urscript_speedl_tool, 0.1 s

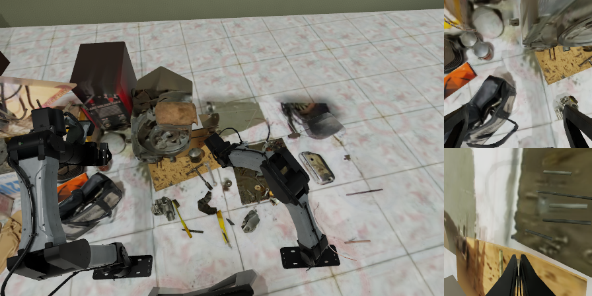R 3 901 597, 6 75 66, 31 61 -73, 6. L -419 630 406, -1 89 46, 100 0 2, 98. Camera 929, -2 82 57, 100 2 0

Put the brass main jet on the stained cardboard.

speedl(in_tool([0.000, -0.003, 0.006, 0.04, -0.01, 0.00]), a=5) # right
rq_move(255) # right
speedl(in_tool([0.000, 0.000, 0.000, 0.00, 0.00, 0.00]), a=5) # left
rq_move(0) # left
